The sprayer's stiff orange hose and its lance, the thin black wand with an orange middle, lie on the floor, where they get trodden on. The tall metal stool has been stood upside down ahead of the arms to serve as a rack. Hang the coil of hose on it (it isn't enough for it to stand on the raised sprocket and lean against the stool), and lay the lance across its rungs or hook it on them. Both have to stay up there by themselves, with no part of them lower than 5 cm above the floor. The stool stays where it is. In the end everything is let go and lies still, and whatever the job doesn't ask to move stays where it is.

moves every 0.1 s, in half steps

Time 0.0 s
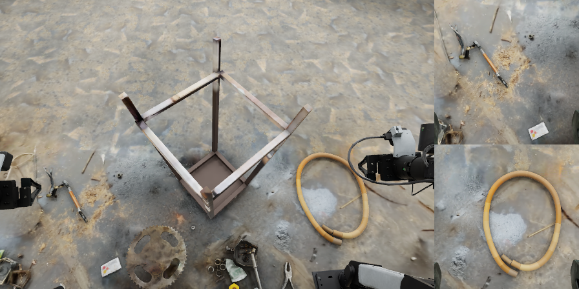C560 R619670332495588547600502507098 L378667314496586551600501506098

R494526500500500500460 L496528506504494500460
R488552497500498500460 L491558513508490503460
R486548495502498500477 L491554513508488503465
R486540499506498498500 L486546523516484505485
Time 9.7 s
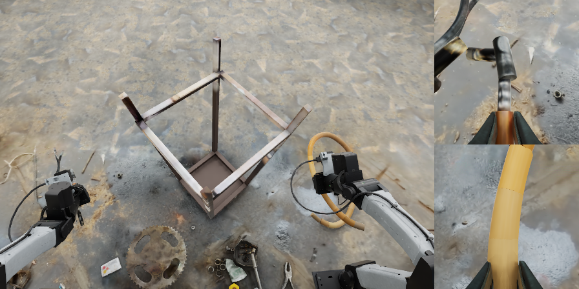C560 R595719342488587547598504518020 L382726338470559575593499538013

R487330489507498519490 L564356477511514507490
R485328483510496527490 L562346479515514507490
R486326477511496535490 L560340473518516505490
R484324475513496541490 L559340467518518505490
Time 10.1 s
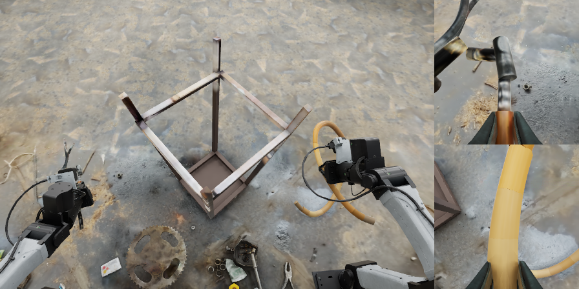C560 R593696342476584548597517519020 L395708333480557580597499524013

R476324470514494547490 L557342461518520505490
R473324468516490551490 L558342457518522505490
R469328463518490556490 L556344450520526506490
R465330461519488558490 L555342446522528504490
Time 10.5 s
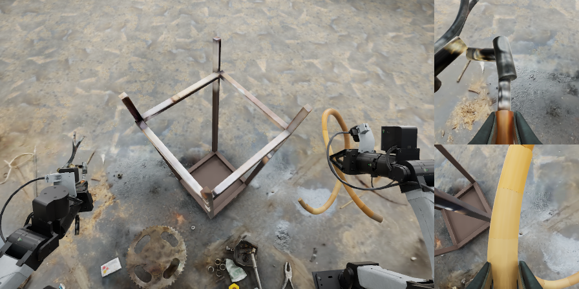C560 R592674340457575551590538520020 L407690326494555584600500508013

R463338461519486558490 L555342442522530504490
R461340461519486560490 L557342438522532502490
R459342461521484560490 L557342434524534500490
R459344463521484560490 L554346430524536500490
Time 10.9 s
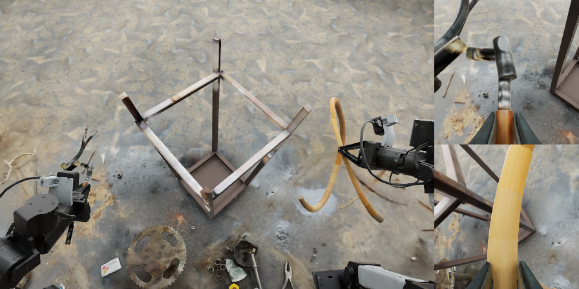C560 R589655336439558553577560523020 L419671316510551586599501487013

R459346461521482562490 L550348426524538498490
R461346461523482562490 L548346422524540498490
R461346459525482562490 L549348418524542496490
R461340457529482561490 L549350416524544496490
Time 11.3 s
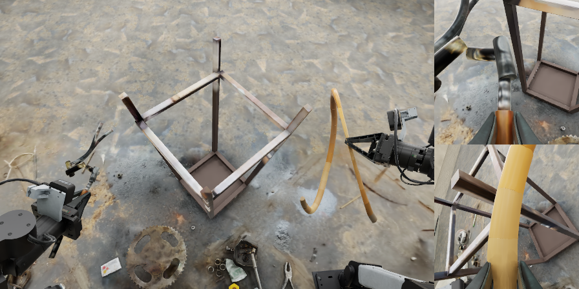C560 R586640335424538553556580523020 L429652304531545583593503464013

R469362457531484543490 L529392444520528496490
R475392460532486527490 L506432472516512495490
R481424466527488512490 L491464493512500497490
R486442473526490506490 L486466499510496495490
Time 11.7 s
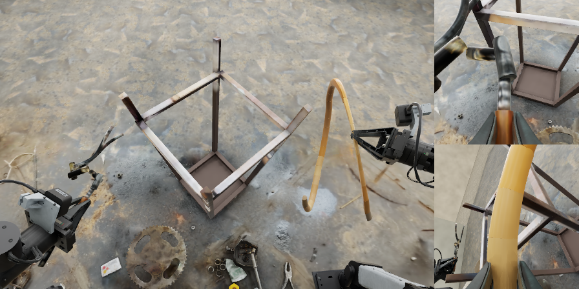C560 R584631333419525552544586526020 L433647298539545580588506453013

R488450475524492504490 L490460501513496491490
R490452475526492502490 L490454501515496489490
R492458477524494500490 L490452501515496487490
R493468483520494500490 L492454501515496487490
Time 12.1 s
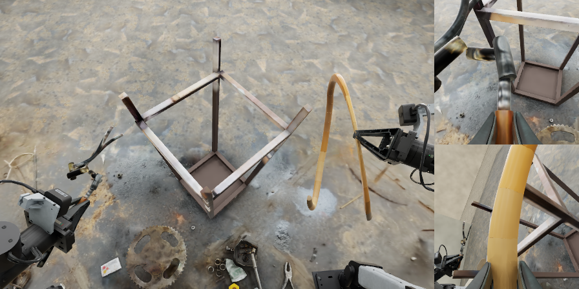C560 R582626330417520552541585534020 L432646298539544581589506454013

R496484494512498499490 L494460502513498489490
R500496504 L498472504509498493490
R503504508 L502488504
R504506506 L504502504
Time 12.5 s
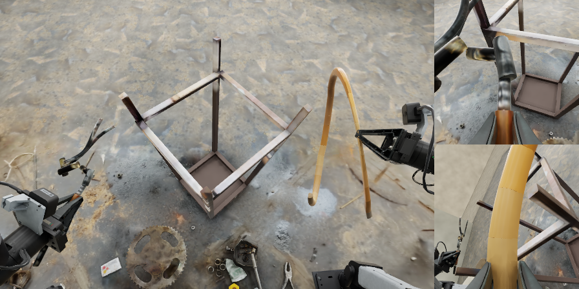C560 R582624329416517551541583539020 L431640298540537584589504455013

R504506506 L504508502
R502506506 L504510502
R504506506 L504508502
R504506504 L502508500
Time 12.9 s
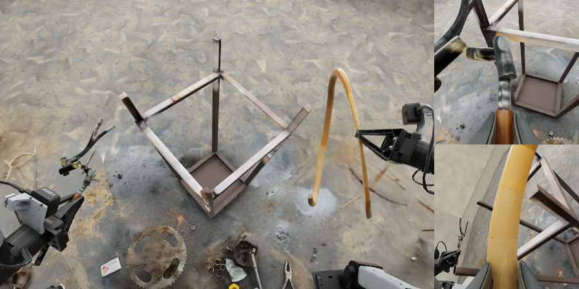C560 R582624329416517551541583539020 L432641298540538584589505455013

R502506504 L500506500
R502506504 L500504498
R502506504 L500504498
R502504502 L500504498
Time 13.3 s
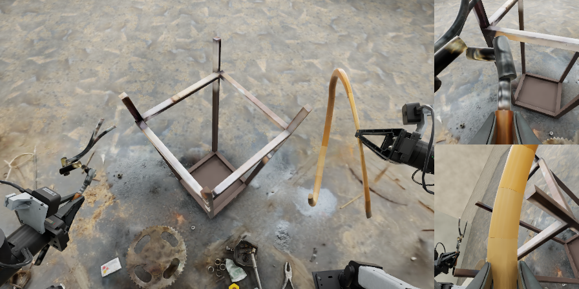C560 R582624329417518552541583538020 L432641298540538584589505455013

L500504498
L500504498
L500504498
L500504498
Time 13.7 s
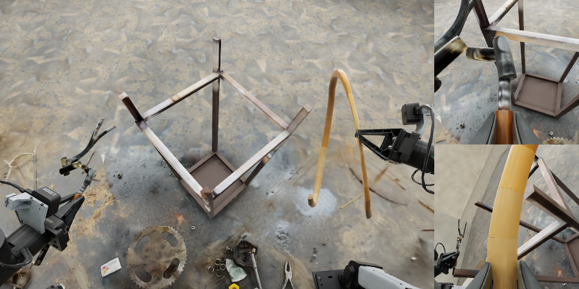C560 R582624330417518552541583537020 L432641298540538584589505455013

L500504498
L500504500
L498504500
L500504500
L500504498
L500504498
L500504500
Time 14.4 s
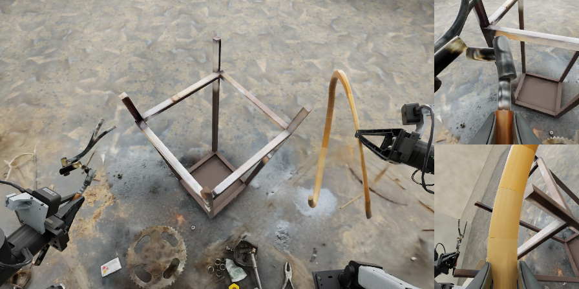C560 R582625330417518552541583537020 L432641298540538583589505455013

hold
hold
hold
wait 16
R476500502 L523500514
